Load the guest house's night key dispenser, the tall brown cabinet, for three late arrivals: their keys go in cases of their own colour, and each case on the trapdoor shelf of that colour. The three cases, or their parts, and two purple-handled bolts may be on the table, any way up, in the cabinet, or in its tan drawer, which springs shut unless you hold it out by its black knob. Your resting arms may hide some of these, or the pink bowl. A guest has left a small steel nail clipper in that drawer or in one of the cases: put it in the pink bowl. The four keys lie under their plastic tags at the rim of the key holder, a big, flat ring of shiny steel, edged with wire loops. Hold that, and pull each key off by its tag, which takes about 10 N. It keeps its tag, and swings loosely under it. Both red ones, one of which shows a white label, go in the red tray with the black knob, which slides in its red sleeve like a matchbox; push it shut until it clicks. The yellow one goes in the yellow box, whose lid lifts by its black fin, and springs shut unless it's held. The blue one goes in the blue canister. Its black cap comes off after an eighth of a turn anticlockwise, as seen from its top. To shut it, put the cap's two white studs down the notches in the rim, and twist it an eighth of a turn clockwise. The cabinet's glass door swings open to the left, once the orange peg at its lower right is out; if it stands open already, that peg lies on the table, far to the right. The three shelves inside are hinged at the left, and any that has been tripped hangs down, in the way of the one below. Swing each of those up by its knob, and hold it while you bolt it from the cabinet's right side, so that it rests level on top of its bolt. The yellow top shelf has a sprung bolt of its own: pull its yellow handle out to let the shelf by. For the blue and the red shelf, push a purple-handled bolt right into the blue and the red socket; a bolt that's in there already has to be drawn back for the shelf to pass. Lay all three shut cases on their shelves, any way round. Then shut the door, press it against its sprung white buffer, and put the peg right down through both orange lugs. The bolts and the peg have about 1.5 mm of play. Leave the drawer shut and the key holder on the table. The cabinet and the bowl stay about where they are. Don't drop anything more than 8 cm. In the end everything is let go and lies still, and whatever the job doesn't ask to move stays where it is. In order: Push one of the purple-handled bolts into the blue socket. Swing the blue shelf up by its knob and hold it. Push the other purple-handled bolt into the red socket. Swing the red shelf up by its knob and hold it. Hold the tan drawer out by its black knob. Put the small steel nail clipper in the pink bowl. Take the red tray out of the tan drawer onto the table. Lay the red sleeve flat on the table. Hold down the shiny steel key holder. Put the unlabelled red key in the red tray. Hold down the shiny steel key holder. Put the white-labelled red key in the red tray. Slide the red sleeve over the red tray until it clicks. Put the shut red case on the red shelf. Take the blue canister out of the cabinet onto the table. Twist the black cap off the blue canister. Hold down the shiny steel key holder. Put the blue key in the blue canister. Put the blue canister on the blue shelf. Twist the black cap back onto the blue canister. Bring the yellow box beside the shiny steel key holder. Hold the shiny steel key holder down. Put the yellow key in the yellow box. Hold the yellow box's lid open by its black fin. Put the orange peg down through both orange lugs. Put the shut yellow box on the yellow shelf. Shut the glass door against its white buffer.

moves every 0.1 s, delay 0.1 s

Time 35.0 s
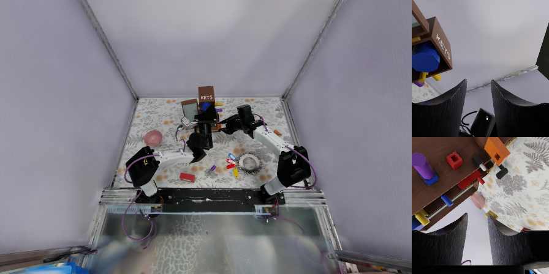C559 R515694388446567552528572437035 L502647385491471595522406474040

L503558509488500521500
L501557510489501521500
L498563510488501522500
L494570511487501523500
